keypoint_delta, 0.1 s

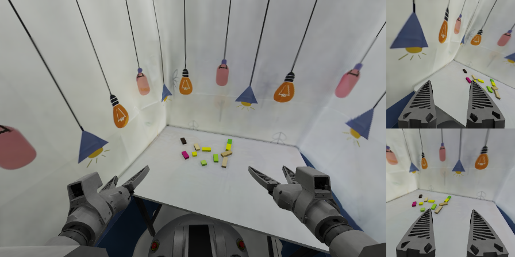R 277 406 337, -1 36 93, 100 0 1, 119. L -235 418 328, 0 38 93, 95 -30 12, 119. Base. Camera 588, 0 55 84, 100 1 0

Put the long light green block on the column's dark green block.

R500500500 L500500500 B510502506
